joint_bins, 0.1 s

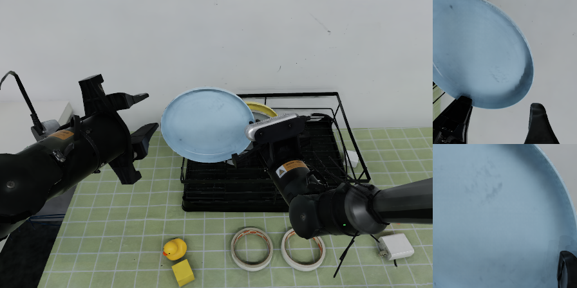R joints 42 114 -53 30 -53 -20, 445 -27 244, 94 32 -15, 32 -95 3, 4. L joints -21 68 -45 -46 1 -68, 357 150 368, 86 -37 -34, 44 20 88, 38. Camera 23 31 669, 67 3 -74, -1 -100 -5

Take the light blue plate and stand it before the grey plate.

128 128 128 128 128 128 0 128 128 128 128 128 128 97
